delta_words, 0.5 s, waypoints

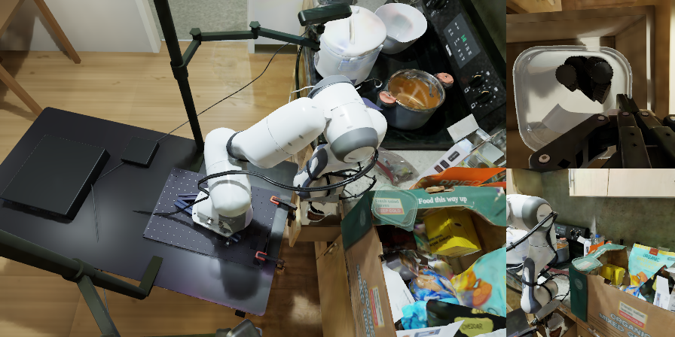R 253 1212 504, -2 99 -17, -100 -1 8, 1. Camera 1513, 0 88 48, 100 0 0

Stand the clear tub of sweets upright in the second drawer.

R right 15 down 47 away 3 cw 2 tipright 6 close 1
